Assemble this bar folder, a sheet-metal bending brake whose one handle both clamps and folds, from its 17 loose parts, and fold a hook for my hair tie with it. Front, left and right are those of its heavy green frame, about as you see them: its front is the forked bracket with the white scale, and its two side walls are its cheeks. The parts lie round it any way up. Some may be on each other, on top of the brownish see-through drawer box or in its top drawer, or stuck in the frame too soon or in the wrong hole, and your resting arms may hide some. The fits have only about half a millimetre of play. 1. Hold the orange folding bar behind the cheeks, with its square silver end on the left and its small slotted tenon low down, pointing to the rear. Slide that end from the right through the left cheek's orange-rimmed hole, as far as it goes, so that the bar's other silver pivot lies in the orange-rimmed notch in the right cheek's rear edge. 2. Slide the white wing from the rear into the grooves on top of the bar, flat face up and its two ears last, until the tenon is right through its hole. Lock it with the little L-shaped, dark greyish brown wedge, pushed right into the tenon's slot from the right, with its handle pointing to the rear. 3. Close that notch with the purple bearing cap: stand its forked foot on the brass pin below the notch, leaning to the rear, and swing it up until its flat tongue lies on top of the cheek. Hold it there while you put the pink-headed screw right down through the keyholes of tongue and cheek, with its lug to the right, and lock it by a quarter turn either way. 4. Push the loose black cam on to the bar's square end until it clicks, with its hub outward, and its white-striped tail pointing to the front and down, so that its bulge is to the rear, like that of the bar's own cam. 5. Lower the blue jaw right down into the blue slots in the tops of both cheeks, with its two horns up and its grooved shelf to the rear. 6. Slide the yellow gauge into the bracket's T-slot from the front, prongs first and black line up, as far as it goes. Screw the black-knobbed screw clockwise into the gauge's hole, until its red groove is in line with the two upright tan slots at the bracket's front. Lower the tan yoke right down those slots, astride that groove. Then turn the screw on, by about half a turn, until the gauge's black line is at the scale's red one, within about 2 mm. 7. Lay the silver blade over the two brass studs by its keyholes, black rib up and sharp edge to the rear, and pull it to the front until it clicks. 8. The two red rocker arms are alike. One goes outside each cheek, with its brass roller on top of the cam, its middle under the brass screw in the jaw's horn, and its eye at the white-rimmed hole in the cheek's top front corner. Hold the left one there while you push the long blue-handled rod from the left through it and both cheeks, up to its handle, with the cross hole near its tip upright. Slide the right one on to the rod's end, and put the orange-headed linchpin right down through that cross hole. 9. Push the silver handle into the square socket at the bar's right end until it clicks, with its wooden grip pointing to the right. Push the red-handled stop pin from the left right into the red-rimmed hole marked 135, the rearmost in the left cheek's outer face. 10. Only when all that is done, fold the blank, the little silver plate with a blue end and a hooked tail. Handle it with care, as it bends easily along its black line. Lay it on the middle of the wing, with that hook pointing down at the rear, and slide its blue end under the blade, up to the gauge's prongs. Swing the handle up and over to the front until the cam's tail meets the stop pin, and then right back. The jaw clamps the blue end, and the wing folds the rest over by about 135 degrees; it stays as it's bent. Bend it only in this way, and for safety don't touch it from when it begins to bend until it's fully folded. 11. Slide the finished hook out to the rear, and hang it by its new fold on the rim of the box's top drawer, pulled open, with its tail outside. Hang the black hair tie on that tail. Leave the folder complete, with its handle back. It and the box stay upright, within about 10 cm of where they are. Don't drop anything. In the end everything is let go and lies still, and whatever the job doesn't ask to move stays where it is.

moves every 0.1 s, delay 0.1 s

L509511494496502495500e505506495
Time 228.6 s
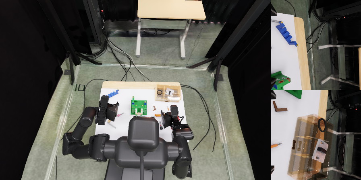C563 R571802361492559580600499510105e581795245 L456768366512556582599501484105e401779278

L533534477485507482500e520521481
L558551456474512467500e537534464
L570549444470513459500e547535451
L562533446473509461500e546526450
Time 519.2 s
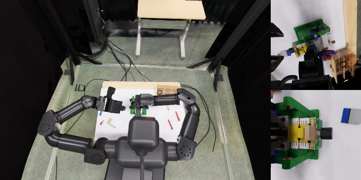C563 R511805369502597525400501507019e589725340 L479775352559579519578452460036e383716295

R500485499502500500500
R500485499
R506478496
R513471494
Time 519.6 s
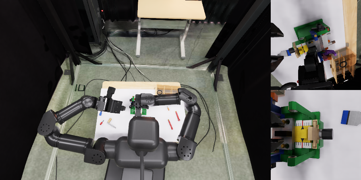C563 R511800368503597526400501508019e591723339 L479775352559579519578452460036e383716295

R516467494
R516466494
R509479497
R503491500
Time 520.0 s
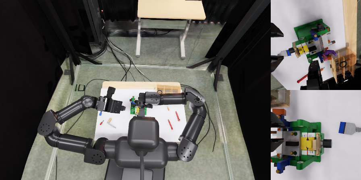C563 R518788366503596526400500508019e598717337 L479775352559579519578452460036e383717295

hold
hold
L500501501499500499500e500500501
L499502505498501497500e501501503
L497505509497502495500e502503506
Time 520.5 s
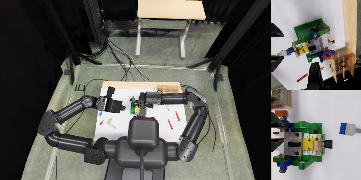C563 R518788365502596527400500507019e599717336 L480775352560578518577450460036e383717295

L494507514495502493500e502505509
L491510516493502491500e503507511
L487512517492502490500e504509512
L484515515491502489500e504511512
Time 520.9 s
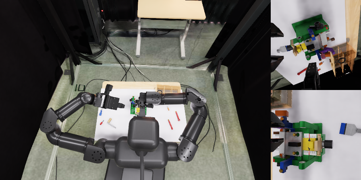C563 R518787365502596527400500507019e599716336 L477778358571570508567436462036e384720299

L482516513489501488500e504513512
L479517510487500488500e505515512
L478516508487499488500e504517511
L478515506487497489500e504517508
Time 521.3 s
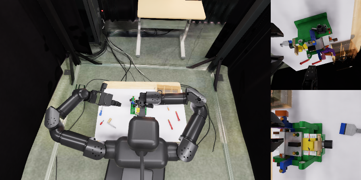C563 R518787365502596527400500507019e599716336 L469784361583556496553420474036e385725304

L479513504488497490500e504516507
L482512503490497491500e503514505
L487509502492497493500e502511503
L492506501495498496500e501507502
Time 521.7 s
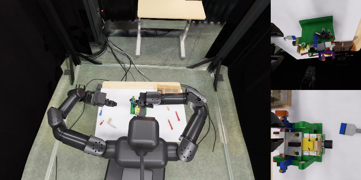C563 R518787365502596527400500507019e599716336 L462788363589545492544411487036e387730306

L497503500e501503501
hold
hold
hold
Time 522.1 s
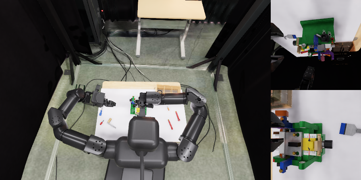C563 R518787365502596527400500507019e600716335 L461789363590543492542410490036e387731306

hold
R505502503501499500500e503499498
R520507510504498498500e513495493
R542514516507496496500e526490485
R563521516508493495500e538487476
R579525509506492493500e546486467
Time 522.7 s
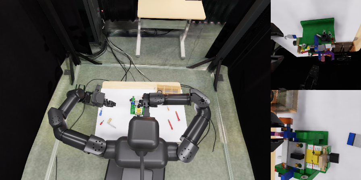C563 R528791370503594534400502501019e606714331 L461789363590543492542410490036e387731306

R588529496503491493500e549488459
R587533480499490495500e549492452
R581536463495490497500e546499447
R566536450492491500500e540505447
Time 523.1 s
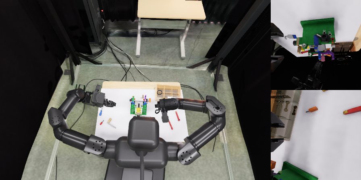C563 R561804366503593538402509485019e624711315 L461789363590543492542410490036e387731306

R549534443490492502500e532509450
R532529444490493504500e524512457
R518522454492495504500e517512466
R508513471495497503500e509509480
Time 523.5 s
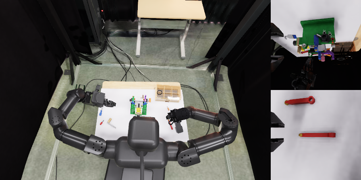C563 R578816345496596526404503472019e636714297 L461789363590543492542410490036e387731306

R502505489e503503492
hold
hold
hold
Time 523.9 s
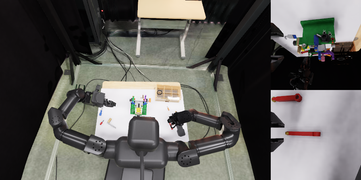C563 R579819340493597523404500470019e638716293 L461789363590543492542410490036e387731306

hold
R500511503500501500509
R499522506500501500509
R500527504499500499507
R500526502
R499520502
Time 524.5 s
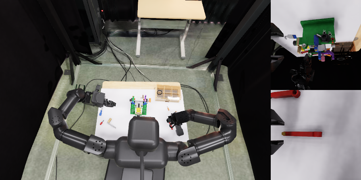C563 R579826342493597524404500471027e636716299 L461789363590543492542410490036e387731306

R499516501
R500511501
R500507500
R500504500
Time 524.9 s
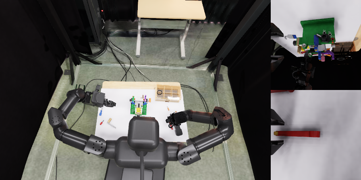C563 R578831343494597523404501471027e633717303 L461789363590543492542410490036e387731306

R500502500
R500501500500500500473
R500501500500500500473
R500501500500500500482
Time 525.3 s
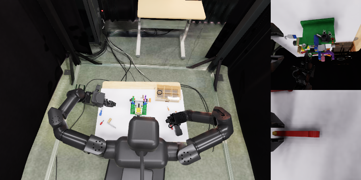C563 R578832343494597523404500471009e633718304 L461789363590543492542410490036e387731306

R500501500500500500491
R500501499500500500491
R500501499500500500491
R500495498
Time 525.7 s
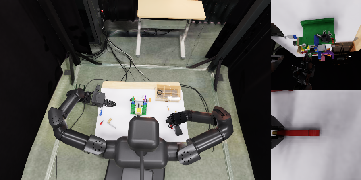C563 R578832344493597523404500471009e633718303 L461789363590543492542410490036e387731306

R501490498
R500485500
R500484501
R491475504
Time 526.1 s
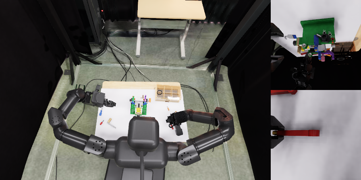C563 R579828343494597523404501471009e634716302 L461789363590543492542410490036e387731306

R483466508
R477460513
R478459513
R478460512
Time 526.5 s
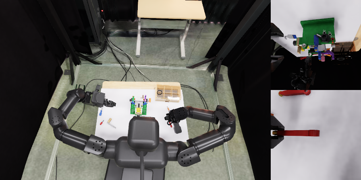C563 R572814345494597522404500472009e632710303 L461789363590543492542410490036e387731306

R478460512
R478460512
R479459511
R487474508
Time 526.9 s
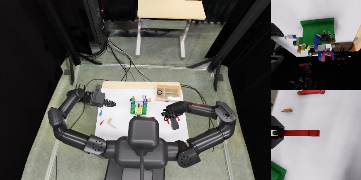C563 R563799349493597522404500472009e629703305 L461789363590543492542410490036e387731306

R496490506
hold
hold
R500498505501501499491e497499504
R498496518503502496491e491498512
